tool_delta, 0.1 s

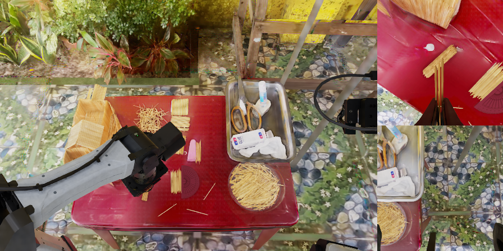R 374 539 321, 2 88 48, 100 -1 -2, 98. L -115 750 255, -10 99 11, 77 1 64, 6. Camera 856, 0 87 49, 100 0 0

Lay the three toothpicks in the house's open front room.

R500500500 L563474480480489468497
